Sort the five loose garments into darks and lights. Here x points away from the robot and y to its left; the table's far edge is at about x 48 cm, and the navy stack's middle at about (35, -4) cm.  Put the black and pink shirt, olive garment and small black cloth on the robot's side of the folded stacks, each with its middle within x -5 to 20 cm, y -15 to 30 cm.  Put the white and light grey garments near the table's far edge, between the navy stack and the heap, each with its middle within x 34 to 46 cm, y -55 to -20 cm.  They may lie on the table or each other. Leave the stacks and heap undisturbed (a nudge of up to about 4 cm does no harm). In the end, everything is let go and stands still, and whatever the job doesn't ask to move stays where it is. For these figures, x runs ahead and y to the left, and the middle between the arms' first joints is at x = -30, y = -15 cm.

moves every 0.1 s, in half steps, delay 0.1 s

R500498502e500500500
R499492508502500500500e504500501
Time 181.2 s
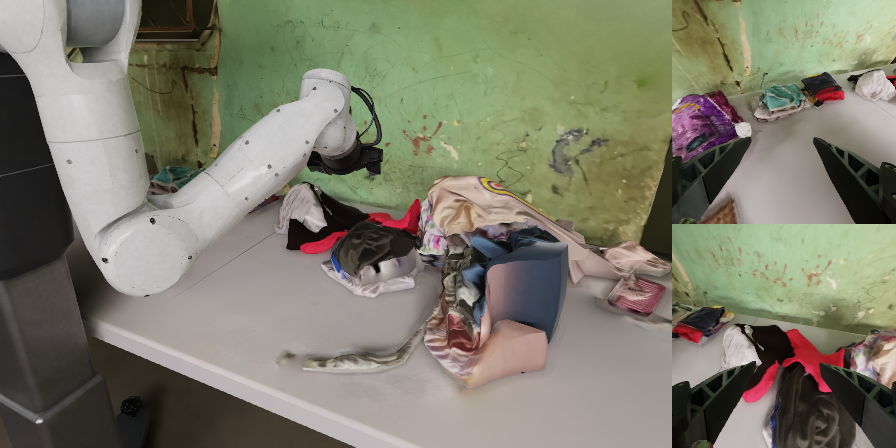C524 R510567463517559579598499480080e442563371 L339565519559558556568502427080e321558413

R501484516506498497500e508500501
R500476524507498495500e512498500
R501470530509498494500e516498501
R500464536511496496500e523496502
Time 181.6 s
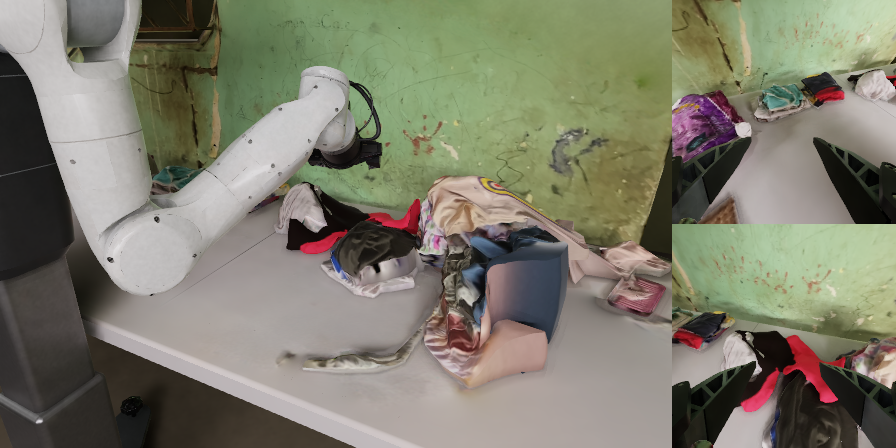C524 R510564467518555582598498480080e444562371 L339565519559558556568502427080e321558413

R499458541513496496500e527496504
R497452543513496494500e529494503
R494450546513496496500e531494503
R494448548516496497500e533492505
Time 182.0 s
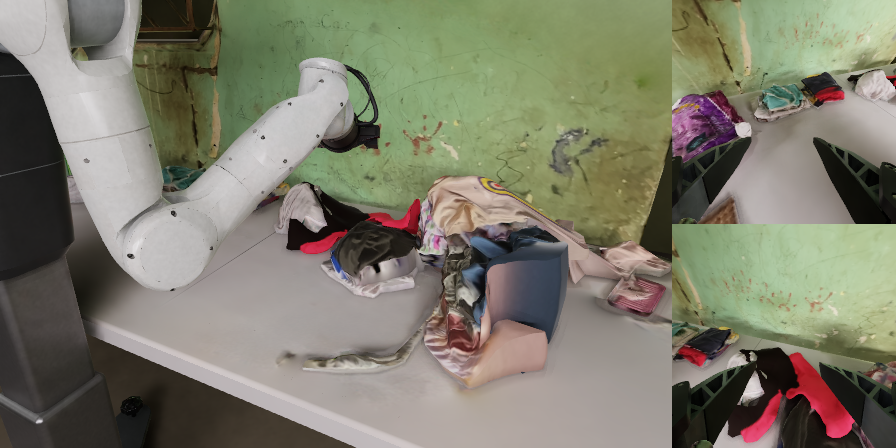C524 R509555476517546587598497482080e449561372 L339565519559558556568502427080e321558413

R492450548516496497500e535492502
R490450546514498498500e537490502
R485452545512498500500e539488504
R485456543512498502500e541486503
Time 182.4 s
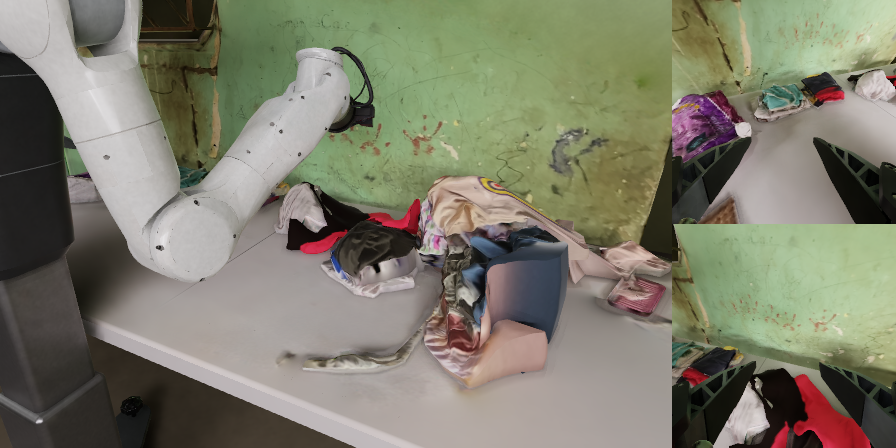C524 R506544486515535592599499484080e456560372 L339565519559558556568502427080e321558413

R487462541509498505500e543484503
R486470537507500505500e545482503
R486476535505500505500e545480501
R485486529499500508500e545478501
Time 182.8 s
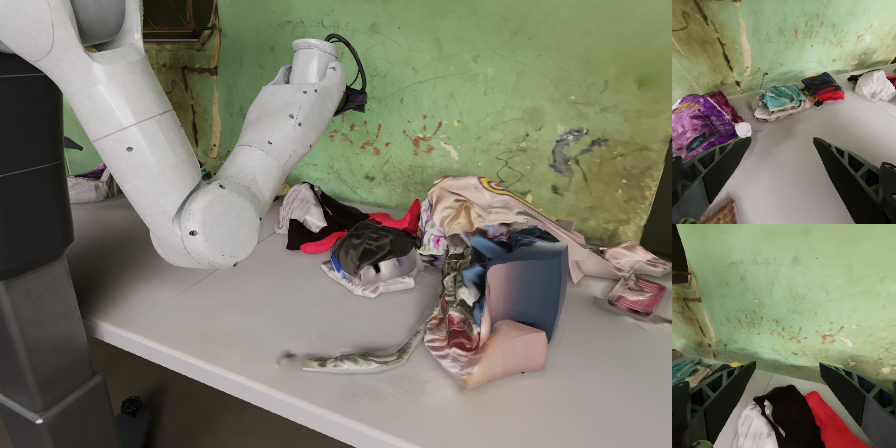C524 R502537494513529595599505485080e464557373 L339565519559558556568502427080e321558413

R490494524497502509500e543476503
R491504522493504509500e543476501
R492516515490506512500e542474499
R493522509488506510500e540474497
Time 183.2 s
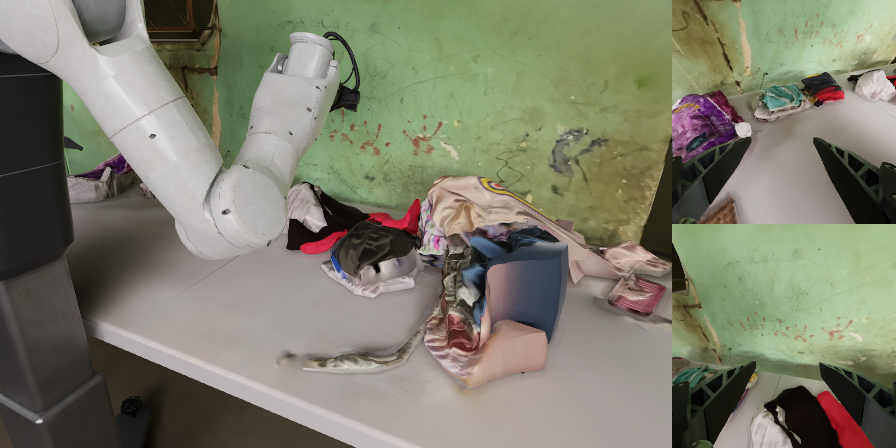C524 R499538499512533594597514482080e472552373 L339565519559558556568502427080e321558413

R498532502483506509500e540472497
R502540498481506509500e538472496
R504546489479508508500e536470496
R507552483477508506500e535470494
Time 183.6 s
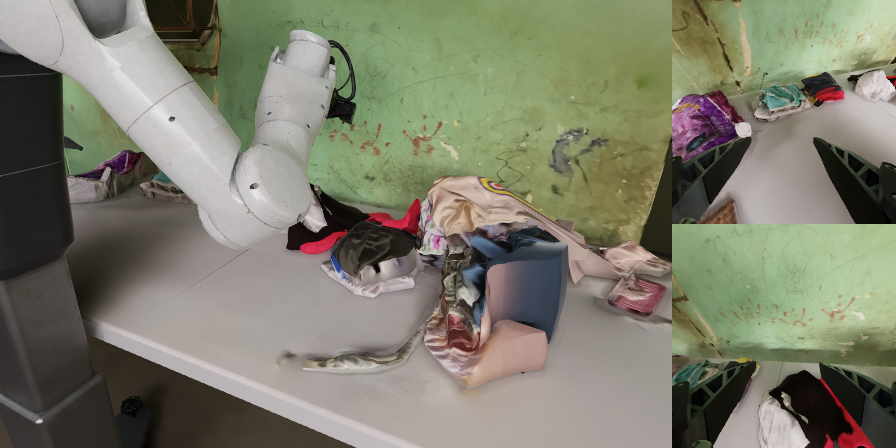C524 R498546500513546588595520475080e480547372 L339565519559558556568502427080e321558413

R510554476475508506500e534470494
R515554469472510505500e532470495
R514554463472510503500e530470495
R515552459472510503500e525472494
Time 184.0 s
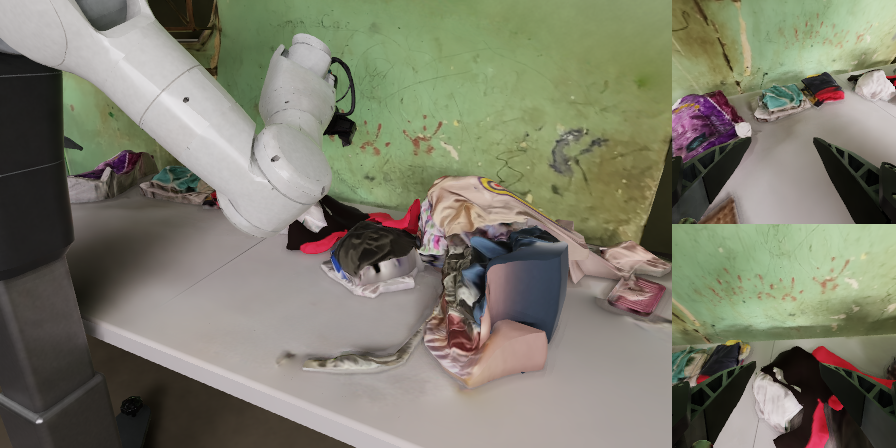C524 R498558494515563576592520465080e486541371 L339565519559558556568502427080e321558413

R519550454472510503500e523474494
R519546454474508500500e521474494
R518542452474508500500e519476493
R518538452476508500500e517478493
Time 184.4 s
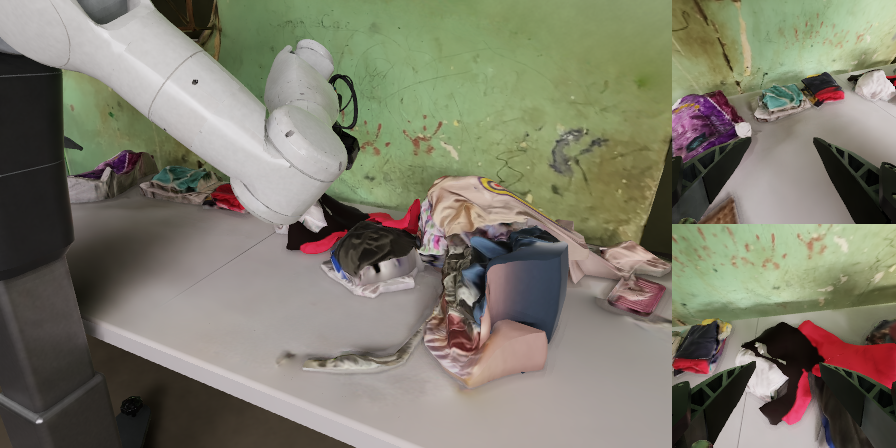C524 R500569485518577561588515456080e490536370 L339565519559558556568502427080e321558413

R519532456480506499500e515480493
R517526459482506499500e513482494
R514522463484506499500e511484496
R511516472486504498500e510488496
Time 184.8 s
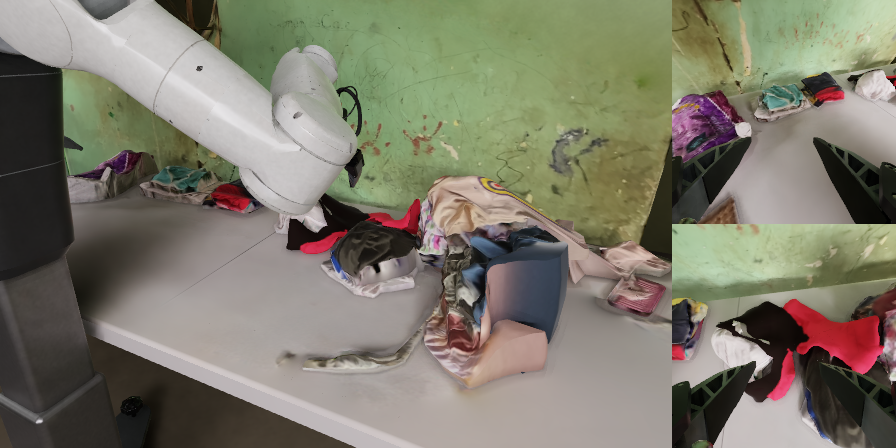C524 R503576476520586548586508450080e493533369 L339565519559558556568502427080e321558413

R510510478490502500500e506490499
R508504488e504494497
R505502495e502498498
R502502498
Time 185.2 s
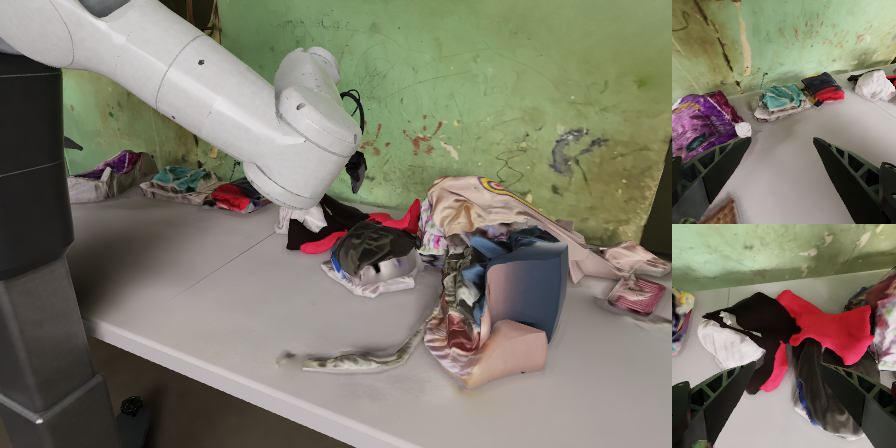C524 R504578472520588543586505448080e494531368 L339565519559558556568502427080e321558413

hold
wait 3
R503520506498498502460
R502540512499496506460
R498570525500492512471e503496518
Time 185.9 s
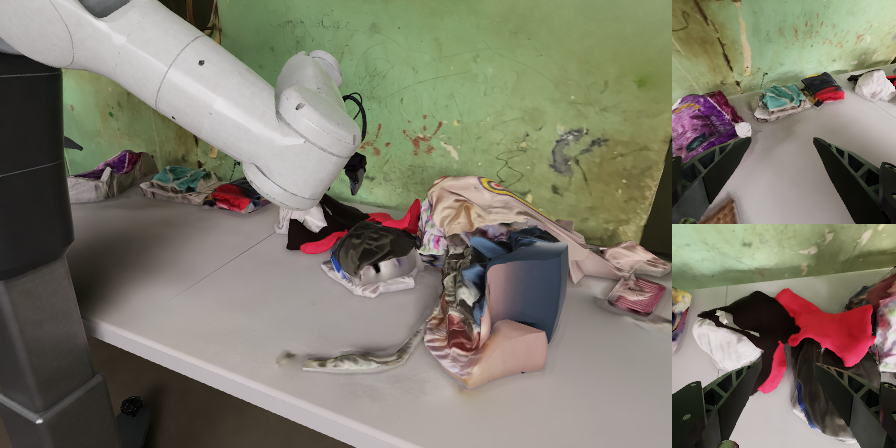C524 R505580473519588543586506449056e494532369 L339565519559558556568502427080e321558413

R497592533498490514490e505494528
R511582529498494512500
R507566531502494512500
R500556522501496508500
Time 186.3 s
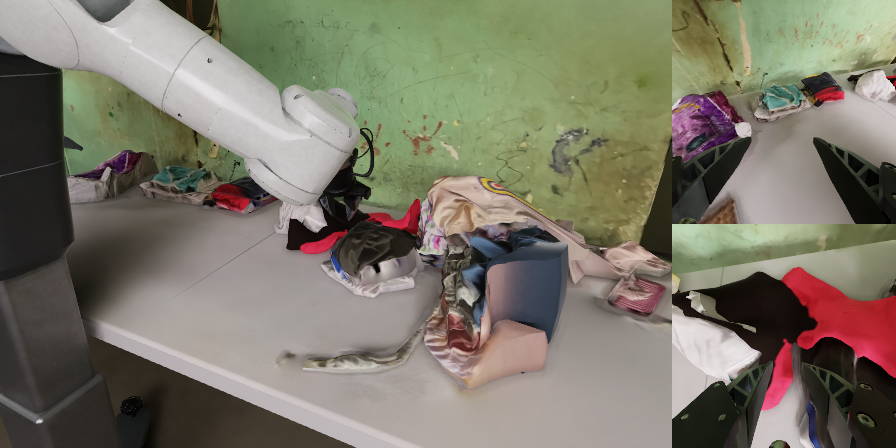C524 R505598478508590543588514455037e493532374 L339565519559558556568502427080e321558413

R498544514e504490522
R496536513e507486517
R508528509
R507520503500500498463
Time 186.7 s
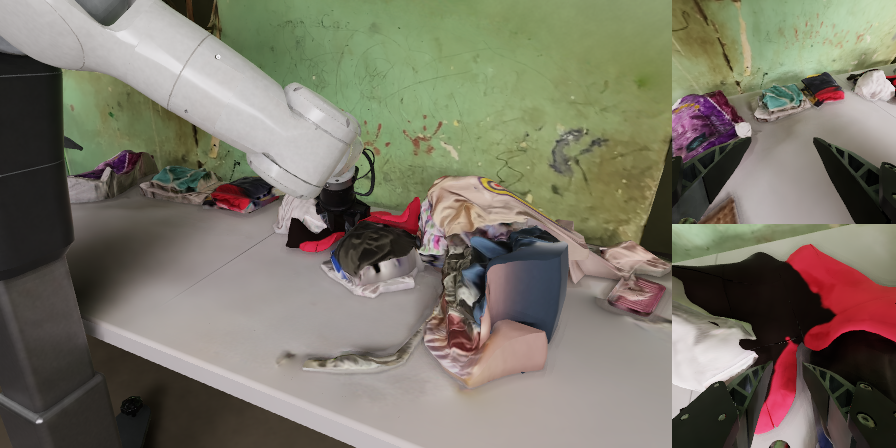C524 R505607481505590544588517456037e493532378 L339565519559558556568502427080e321558413

R497512496498500498463
R495510495498500500467
R495512495498498500469
R495512493498498500470
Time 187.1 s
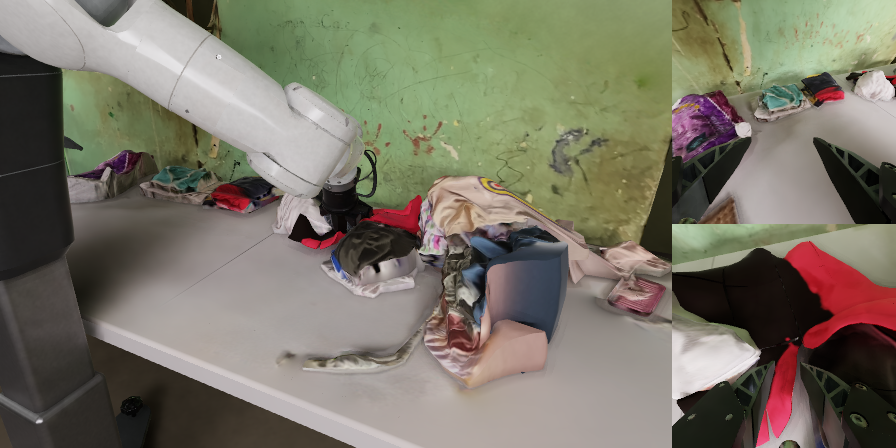C524 R506608482506589545588516456031e493532378 L339565519559558556568502427080e321558413

R495512493496500501470
R495498493
R495484493
R493458495500498500471
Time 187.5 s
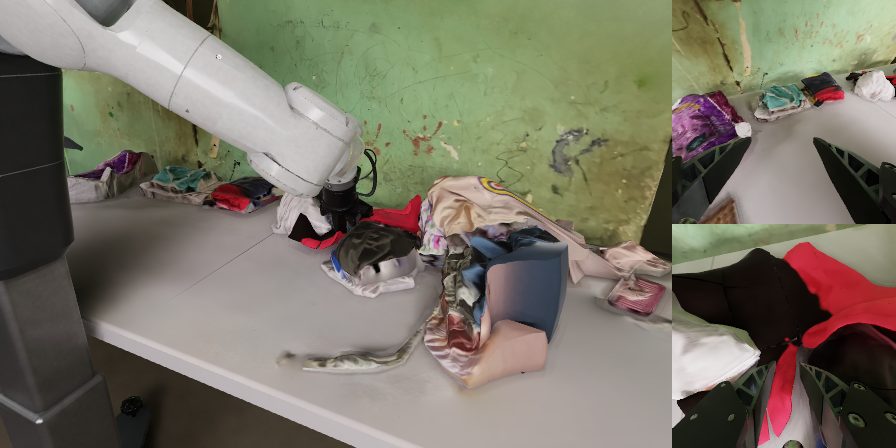C524 R506607481506590544588516455025e494531378 L339565519559558556568502427080e321558413

R493438497502498500480e524464486
R498420500504500499482e530454483
R509404505506500497483
R507402505508500497483
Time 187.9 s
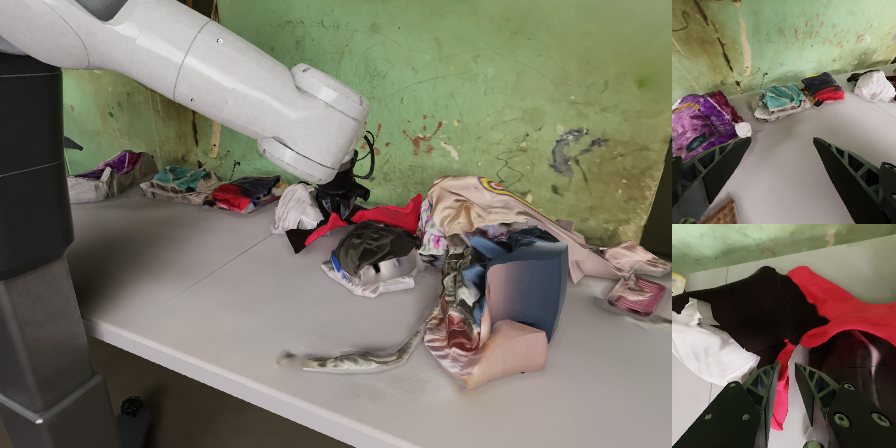C524 R504595480505590544588517456018e497525376 L339565519559558556568502427080e321558413

R503406504506500499490
R500396502
R500384502506500497490e523444492
R501374504508500497490e523438492
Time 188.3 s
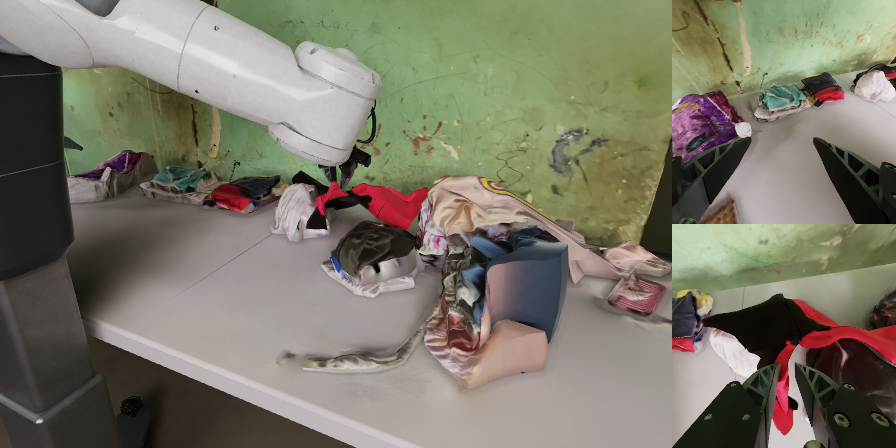C524 R503576480504589545588518456018e500519373 L339565519559558556568502427080e321558413

R508368501508502497490
R507370503508500497490
R503378504506500497490
R501402506506500497490
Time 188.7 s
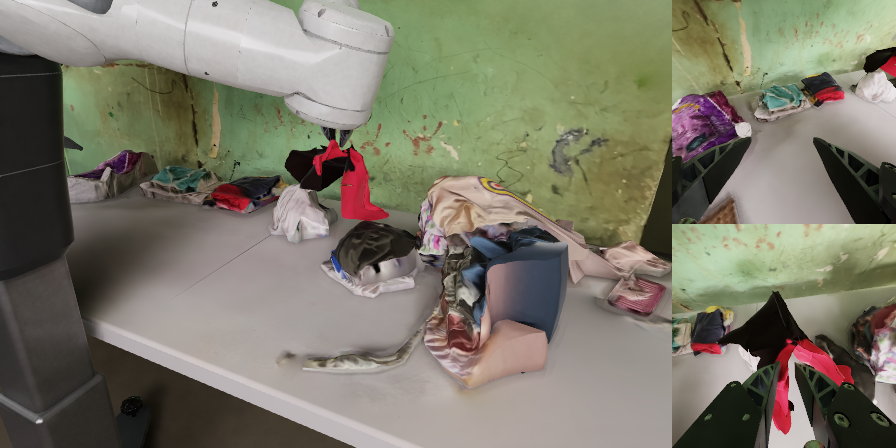C524 R503553478505588547588519456018e504509372 L339565519559558556568502427080e321558413

R501424506506500497490
R501458504e506474497
R501482504e503482495
R502488502
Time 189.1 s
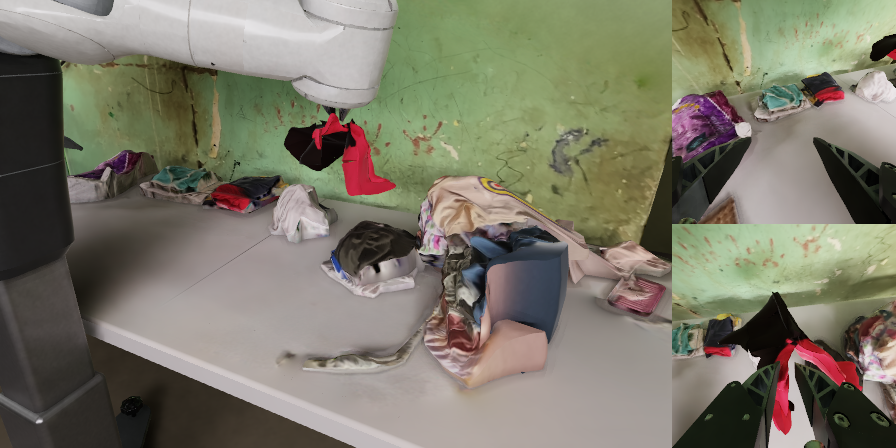C524 R503542479506587548588518456017e505504373 L339565519559558556568502427080e321558413

R500492502
R498496502
R498496502
hold
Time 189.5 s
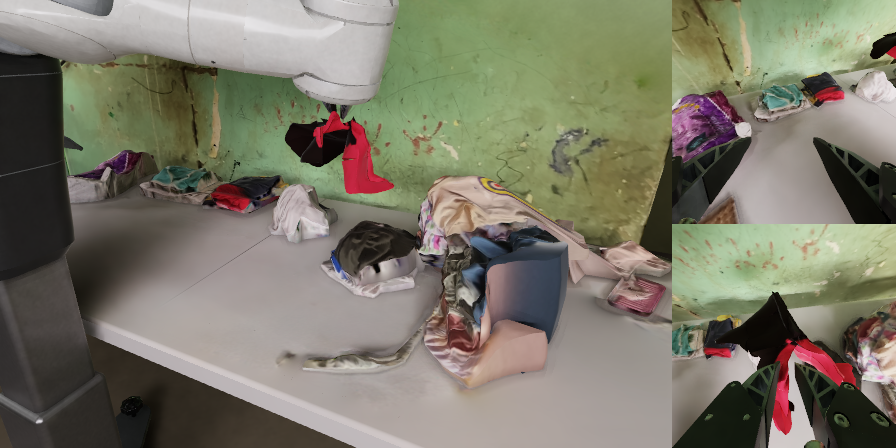C524 R504541479506587549588518456017e505503373 L339565519559558556568502427080e321558413

hold
hold
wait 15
R481500495500498500490
R464498490500496500490
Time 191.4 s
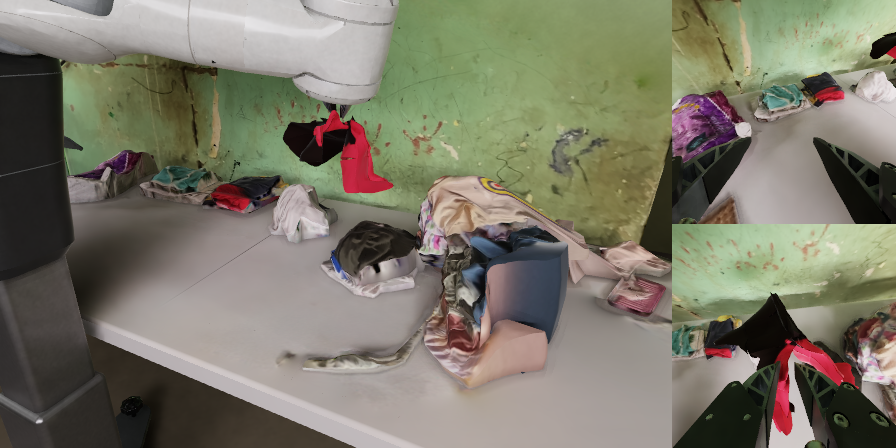C524 R503540479506587549588519456017e505503373 L339565519559558556568502427080e321558413

R438496480500492500490
R418496473500492500490
R404496470500490498490
R397494469500488498490e503482495
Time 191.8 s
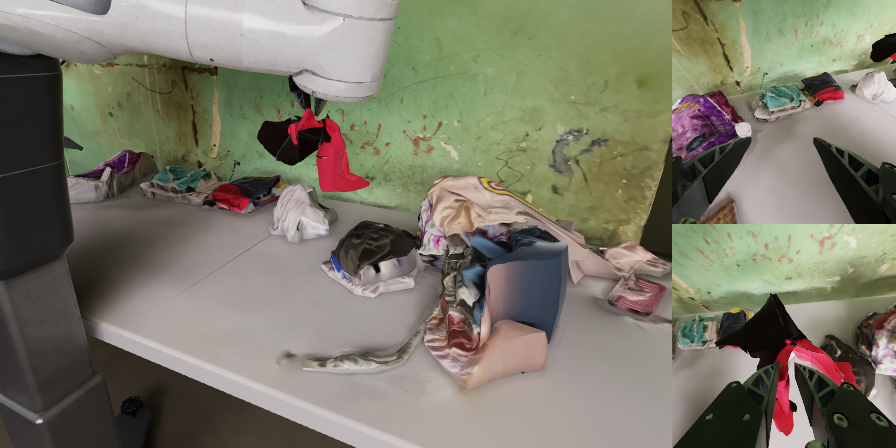C524 R488539475503587550590519461017e505502372 L339565519559558556568502427080e321558413

R394494471500488498490e503480508
R399486479501488496490
R392492488502488498490
R385498493502486498490
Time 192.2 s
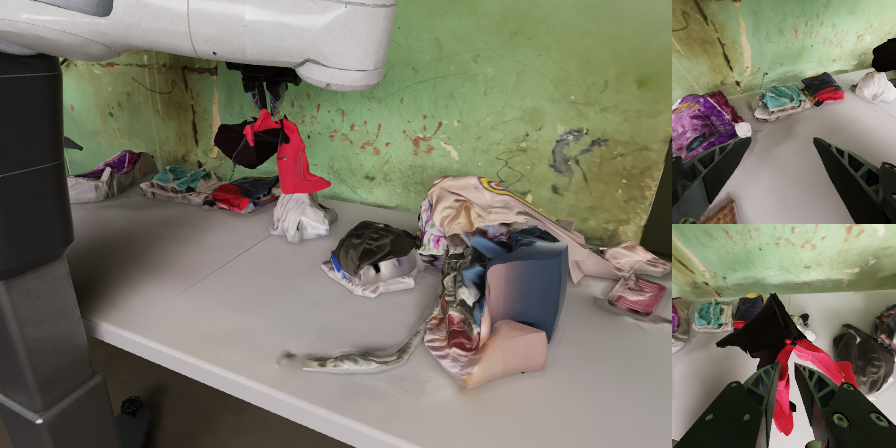C524 R467538470500587549593518467017e505500375 L339565519559558556568502427080e321558413

R383504502500484498490
R380506508500484498490e485484590
R379508516500486498490e477474601
R387500525501486496490
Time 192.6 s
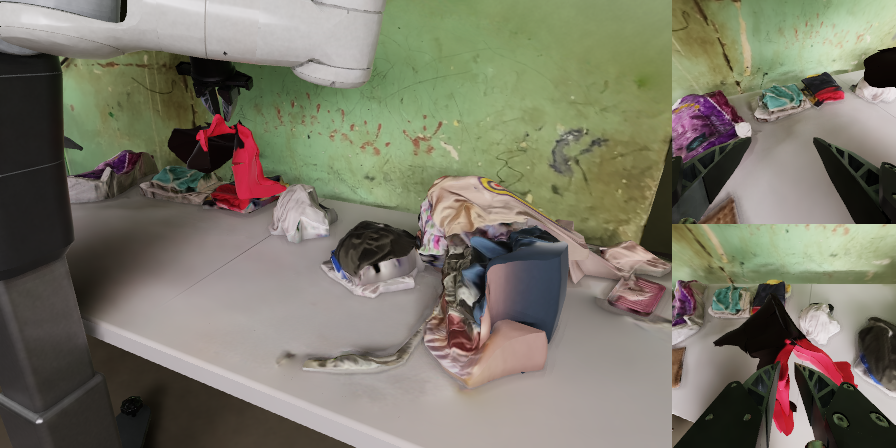C524 R443541470497588548595517474017e502501390 L339565519559558556568502427080e321558413

R388508533499484496490
R386516535499484496490
R387520537499486496490e436472602
R387520537497486496490e429462595
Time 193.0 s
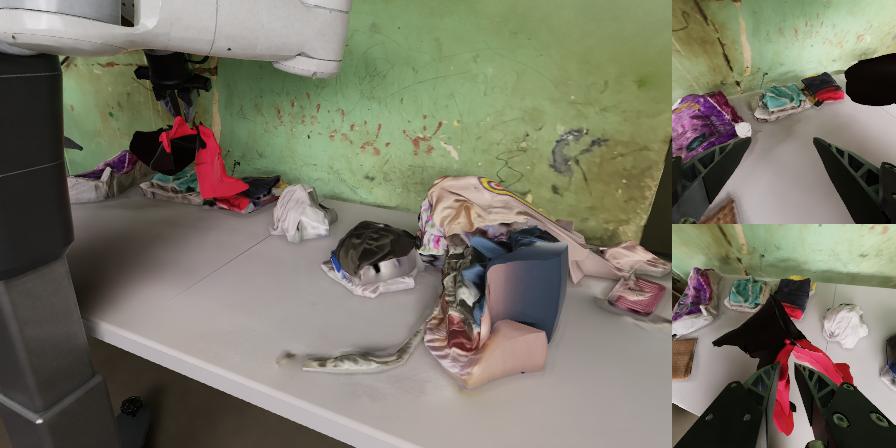C524 R421544476495588547597515483017e492499411 L339565519559558556568502427080e321558413

R394514544501486496490
R389522541500486498490
R396546532497486496490e418484567
R403562528497486496490e420484556
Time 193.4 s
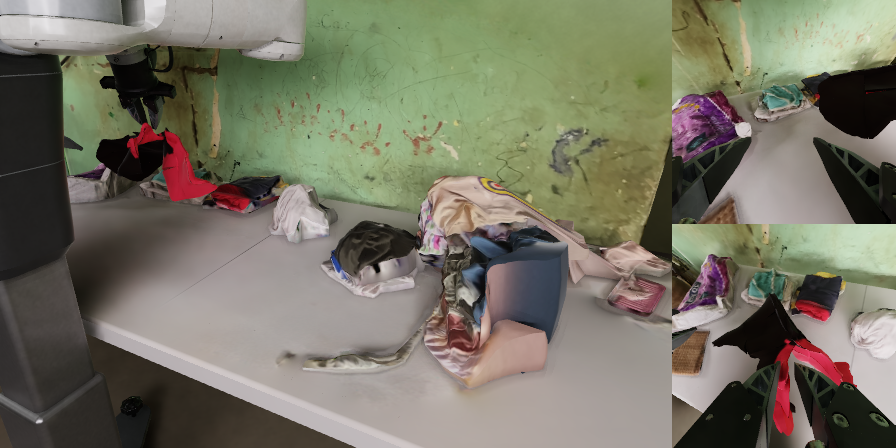C524 R400549484492589545599513491017e478496427 L339565519559558556568502427080e321558413

R427574526499492496490
R441588520498496498490
R456606505494496499490
R466612502494496499490e460542513
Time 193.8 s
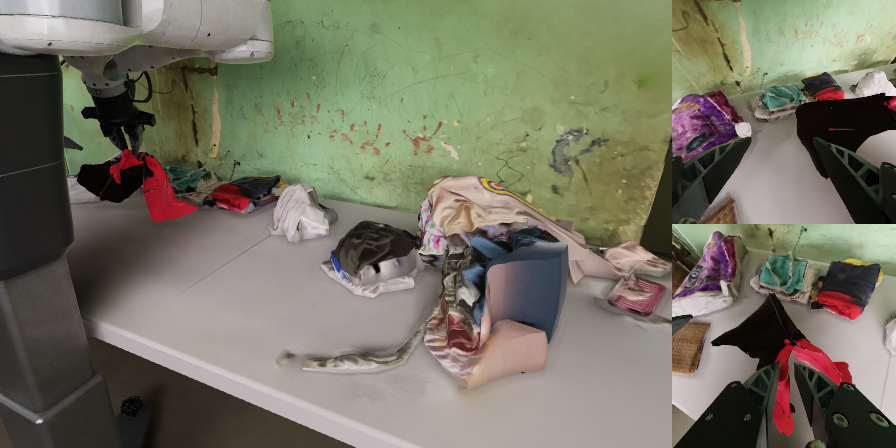C524 R387565489492589544599511496017e465499435 L339565519559558556568502427080e321558413

R474612500494496499490e463544508
R478606502
R481590497
R483574495
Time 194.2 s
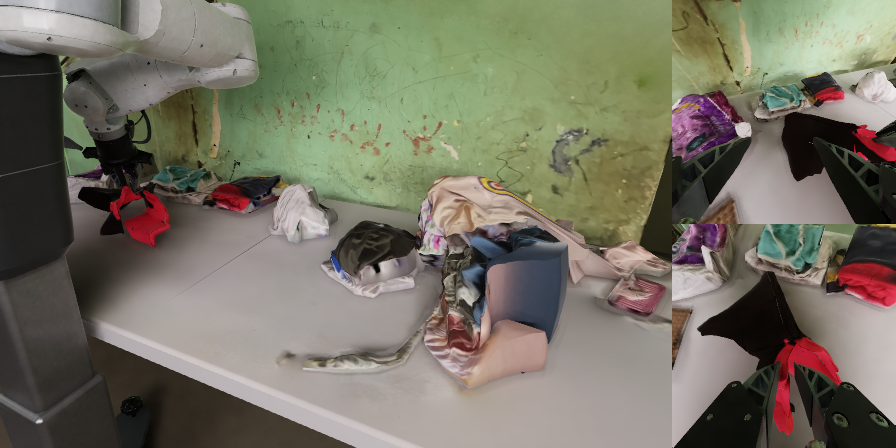C524 R382587490491590542599510498017e457507436 L339565519559558556568502427080e321558413

R487558496
R492556491
R502542486493498497527
R502522488495498497528
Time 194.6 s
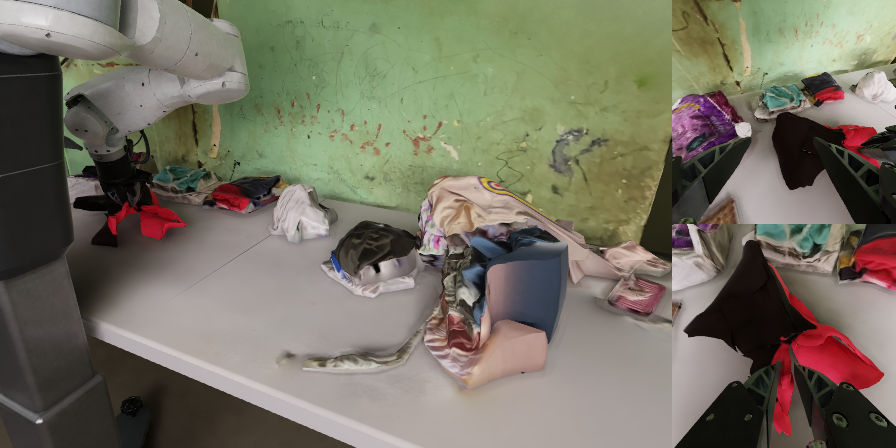C524 R379596491490590542599511498019e453512436 L339565519559558556568502427080e321558413

R503510495498500498521e501512496
R502504498500500500505e501512496
hold
hold
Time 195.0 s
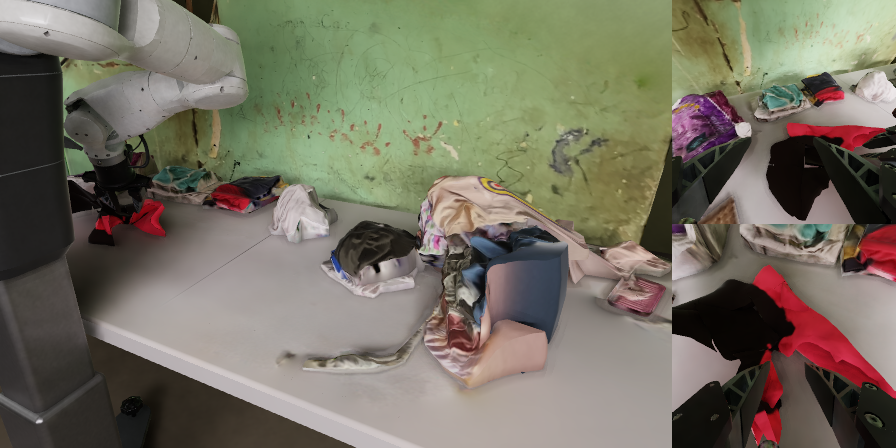C524 R379598490491591541599510499043e453514436 L339565519559558556568502427080e321558413

hold
hold
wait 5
R500480500
R500458498
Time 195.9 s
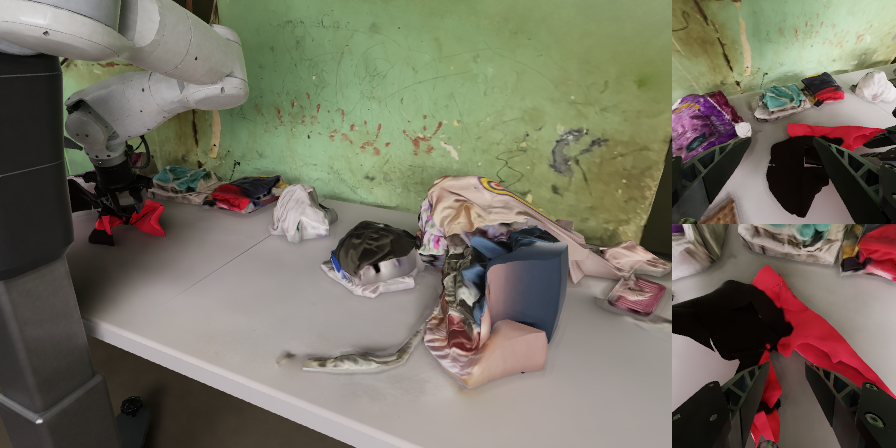C524 R379598489491591541599510499043e454514435 L339565519559558556568502427080e321558413

R502424500
R504400499
R520390499
R537390492
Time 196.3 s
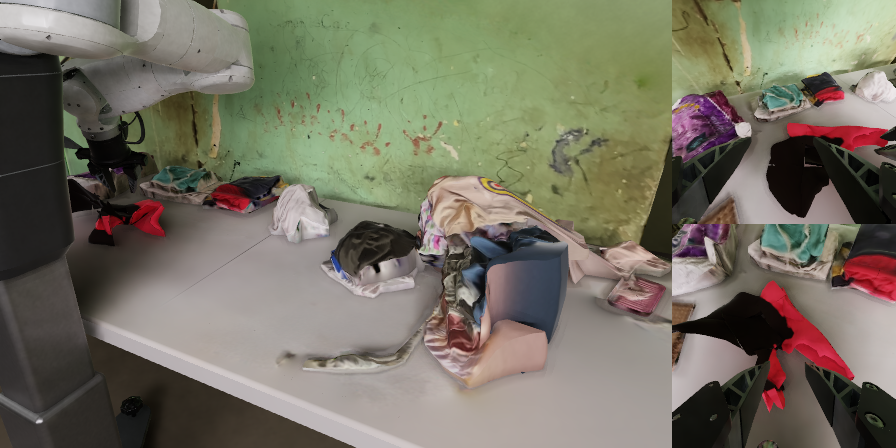C524 R380582488491591540599511499043e458507436 L339565519559558556568502427080e321558413

R572414484502500498500
R596438478501500496500
R615470474501502494500
R621488471
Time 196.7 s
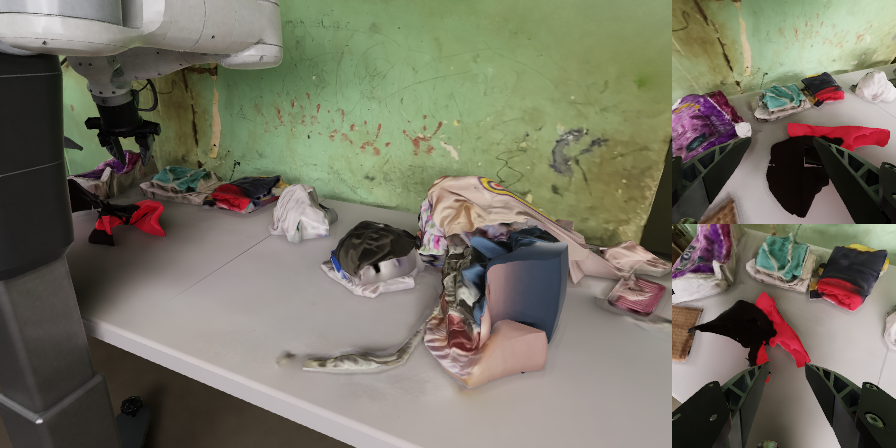C524 R394567483492591540600509500043e471499431 L339565519559558556568502427080e321558413

R623502469501502496500
R625504469499504494500e584474421
R622504467e578476412
R625500469501502496500
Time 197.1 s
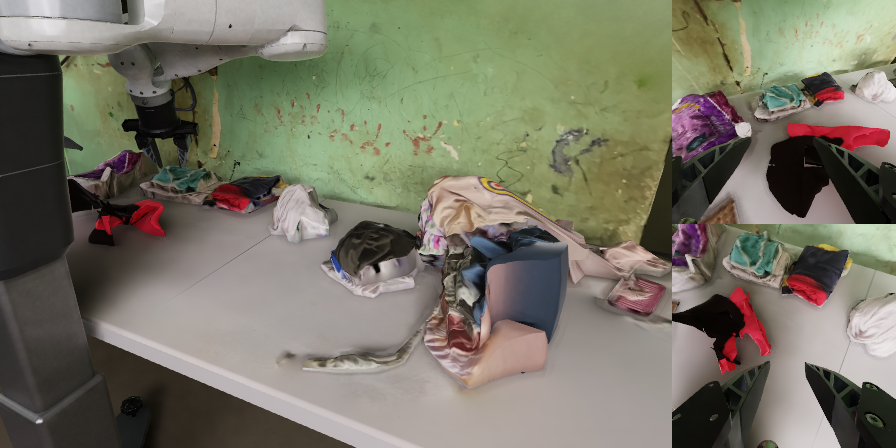C524 R417567476494592540600506501043e489495416 L339565519559558556568502427080e321558413

R624504467
R622504465499504496500
R624504463499504496500
R622504463501504496500
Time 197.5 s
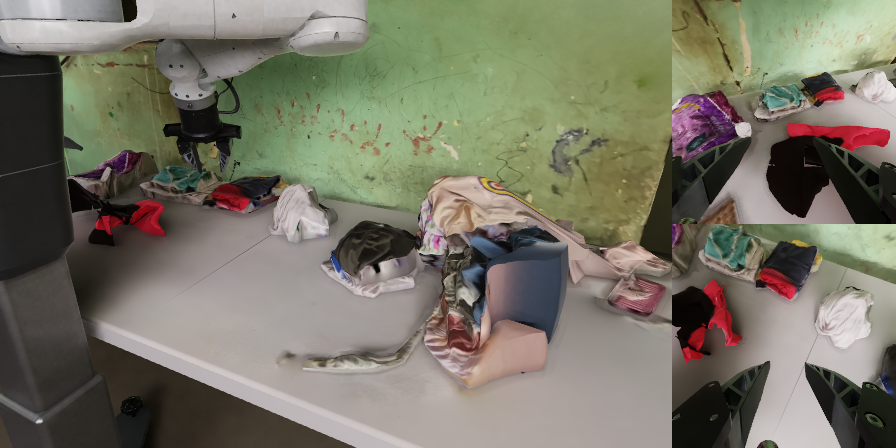C524 R440568469496592540600503502043e501493395 L339565519559558556568502427080e321558413

R624504463501506496500
R622504463e515508386
R622504463499504496500e506508391
R623508459497506496500
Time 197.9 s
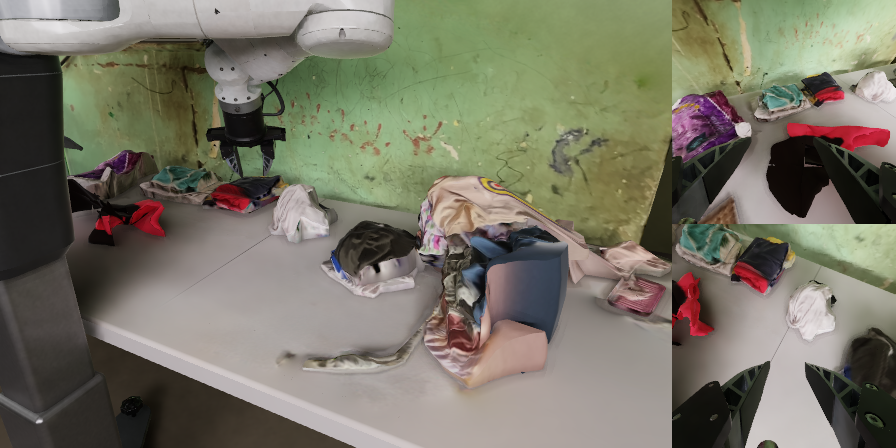C524 R463568462499591541600500503043e506493373 L339565519559558556568502427080e321558413

R621508459
R623506461499504496500
R623506461499504496500
R621504461499506496500
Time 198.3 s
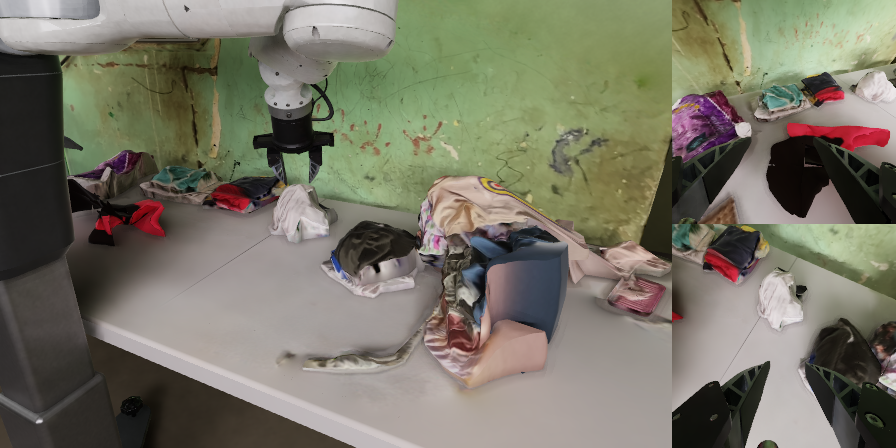C524 R487569455501591540600497503043e504493356 L339565519559558556568502427080e321558413

R613504463499506496500
R602504465
R577504473500502498500
R554502483
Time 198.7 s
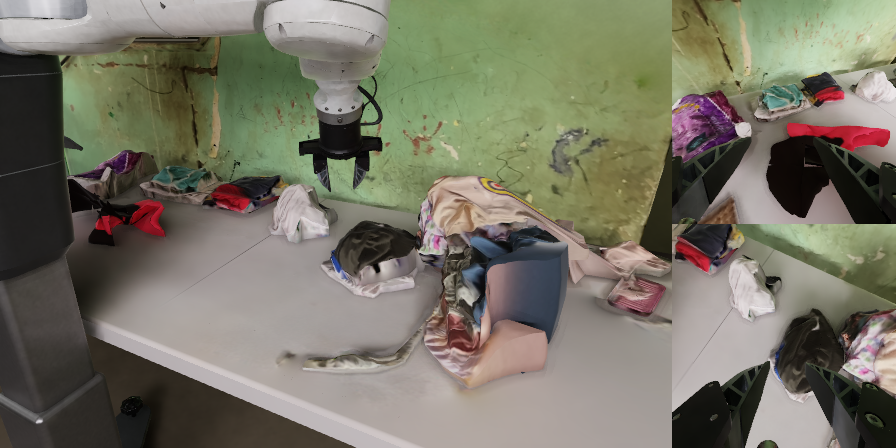C524 R508570448504592540600495502043e502492347 L339565519559558556568502427080e321558413

R523500492
R510500496
hold
hold
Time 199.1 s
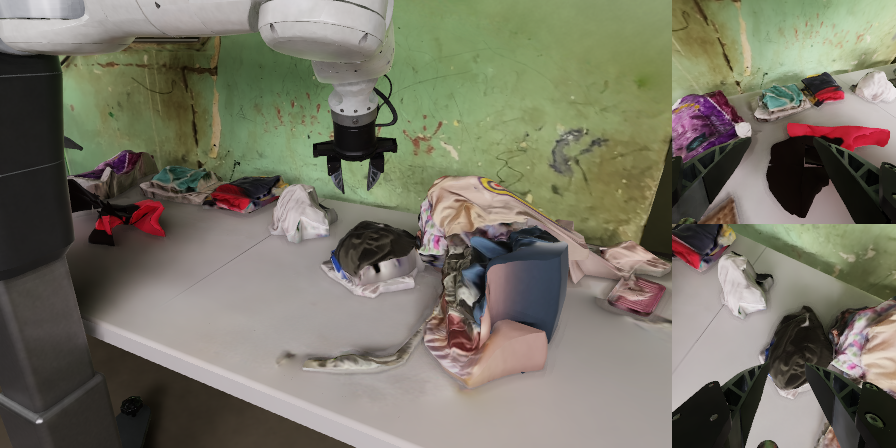C524 R512570446504591540600495502043e502492346 L339565519559558556568502427080e321558413

R505510505500496498500
R508520511499490496500
R508538521499480496500
R511550527499472494500
R513558526499470492500
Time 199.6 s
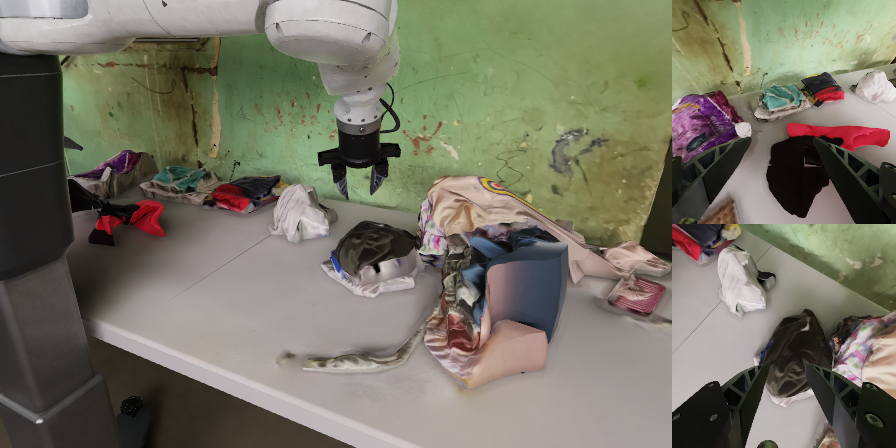C524 R515575449503591541599491512043e503493349 L339565519559558556568502427080e321558413

R513560528499470492500
R510554521497474494500
R505544517497480496500
R502540512498490498500
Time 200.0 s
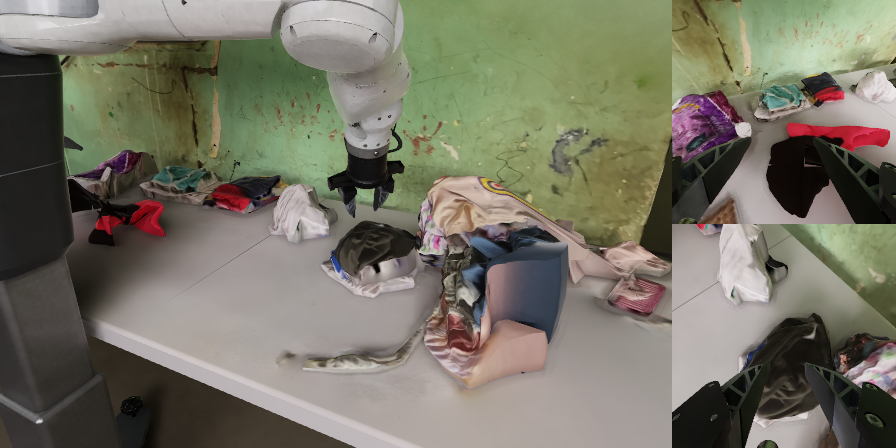C524 R518585454500591542594486532043e505495358 L339565519559558556568502427080e321558413

R499542508
R497542507
R496542503
R496526501498500500460
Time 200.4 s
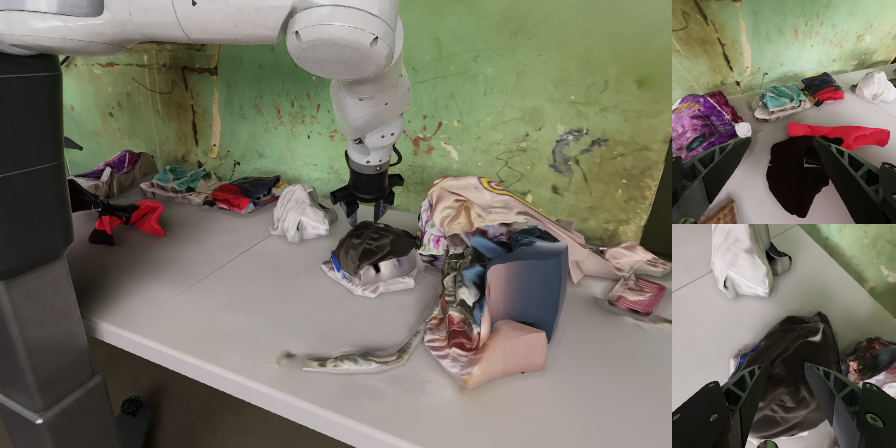C524 R518593457499591541593485534043e505496362 L339565519559558556568502427080e321558413

R495512497498500500460
R499508494498500500472
R497510492498500500489
R497510492498500500491
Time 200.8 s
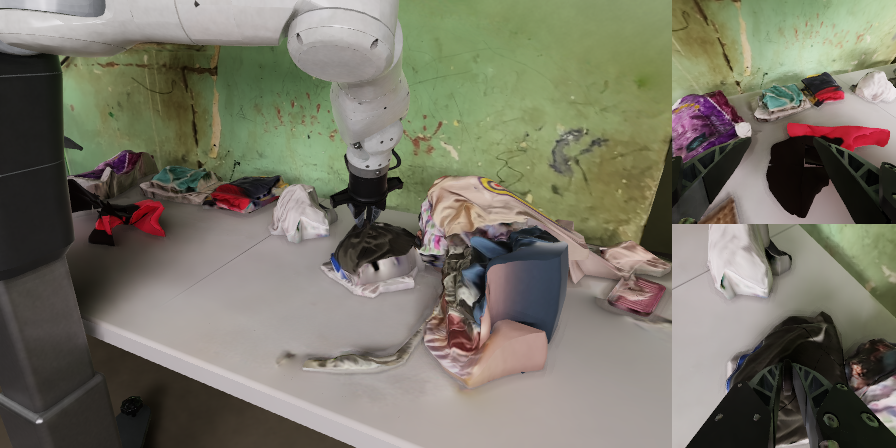C524 R518594457500591542593485534009e505497364 L339565519559558556568502427080e321558413

R497508492498500500491
R497508492498498502491
R497494494
R499480496
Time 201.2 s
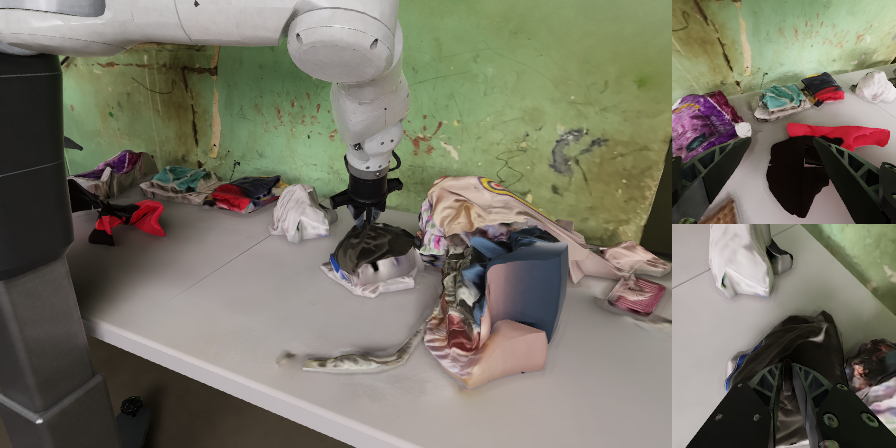C524 R518594457499591542593485535009e505497363 L339565519559558556568502427080e321558413

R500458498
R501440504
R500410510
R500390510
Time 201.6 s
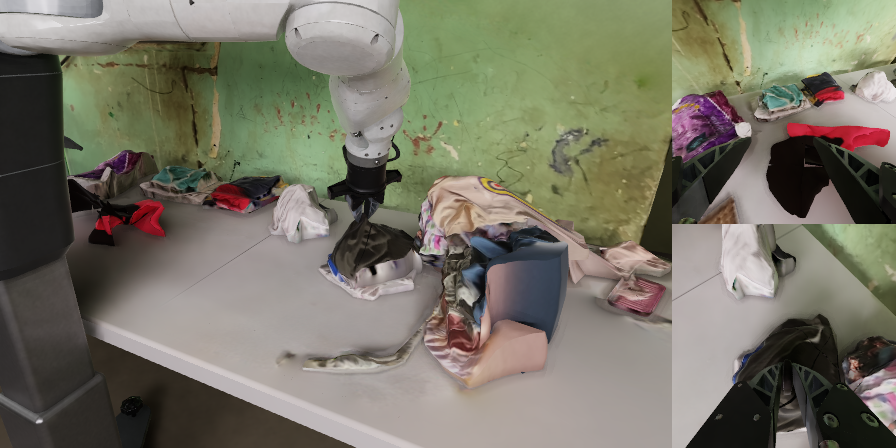C524 R516588454498592539593488536009e505495360 L339565519559558556568502427080e321558413

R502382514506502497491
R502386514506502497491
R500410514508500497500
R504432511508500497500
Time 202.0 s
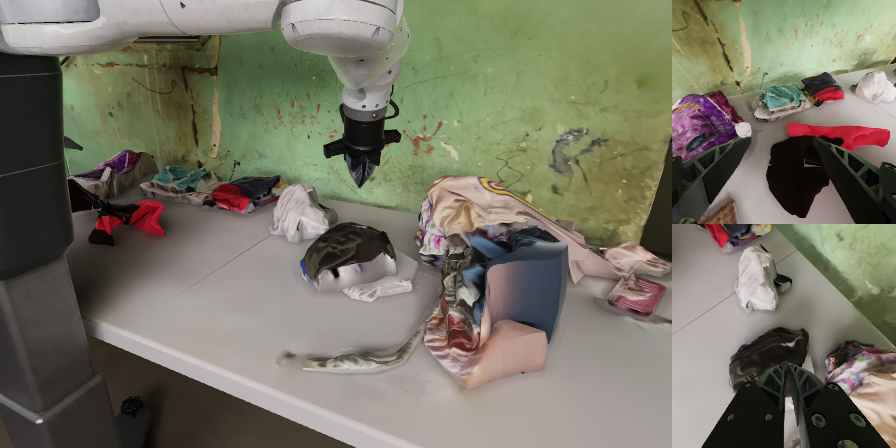C524 R515568455498592539593487535000e504491355 L339565519559558556568502427080e321558413

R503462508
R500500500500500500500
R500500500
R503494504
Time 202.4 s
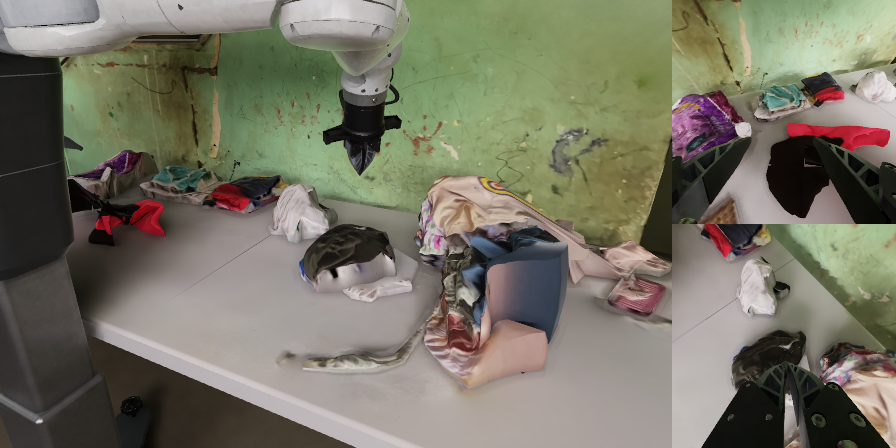C524 R515564454498592539593487535000e504491354 L339565519559558556568502427080e321558413

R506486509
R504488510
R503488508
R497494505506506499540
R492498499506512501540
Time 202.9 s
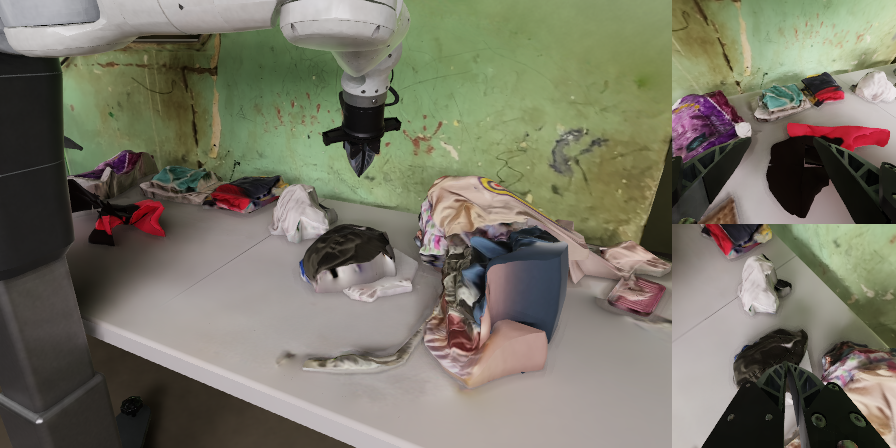C524 R515564454498592539593487534006e504491353 L339565519559558556568502427080e321558413

R477514486501520508532
R470518481502528510513
R465522475504532510500
R465524473504534510500
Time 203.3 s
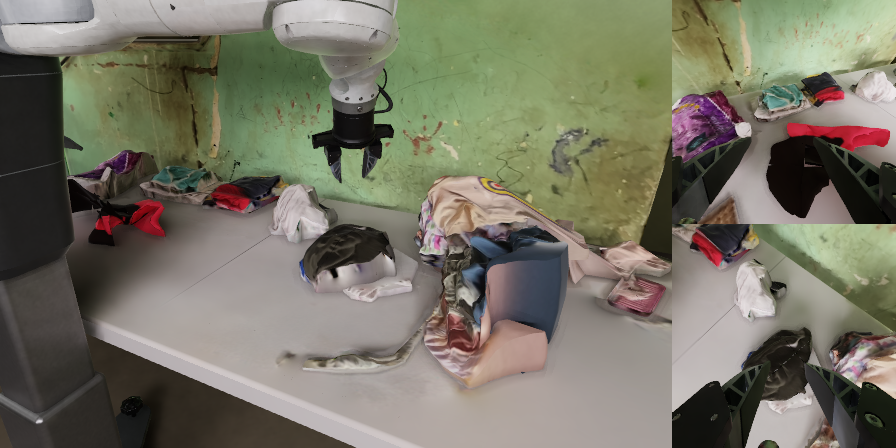C524 R510567452500591541598492517043e503492350 L339565519559558556568502427080e321558413

R465526473502532510500
R465524475502528510500
R472518480501522508500
R481512485501516506500
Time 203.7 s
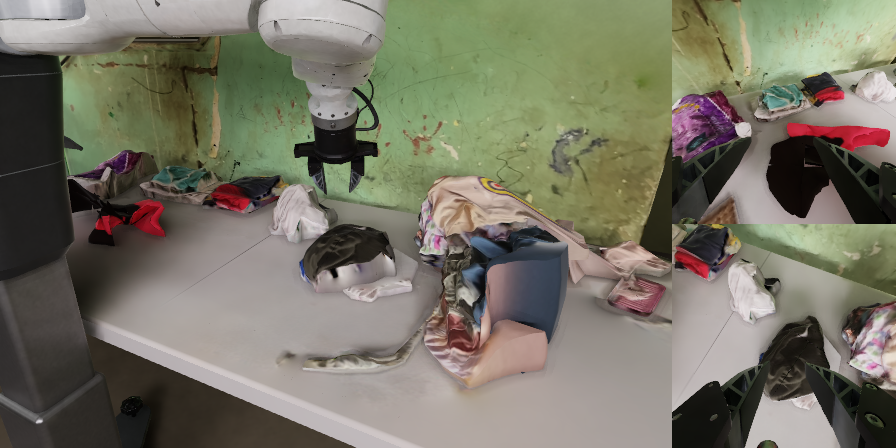C524 R503572447504591542600499494043e502492345 L339565519559558556568502427080e321558413

R493504493501508504500
hold
hold
hold
